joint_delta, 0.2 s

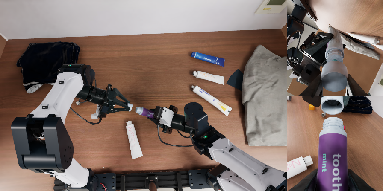R joints 29 71 21 24 -33 -28, 246 -8 140, 40 84 -37, 92 -34 21, 30. L joints -3 107 78 -85 62 -93, 272 88 185, -22 -88 -42, 89 -1 -46, 28. Camera 72 27 796, 36 -1 -93, -4 -100 -1

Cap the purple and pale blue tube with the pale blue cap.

R500500500500500500481 L494499504505492489489
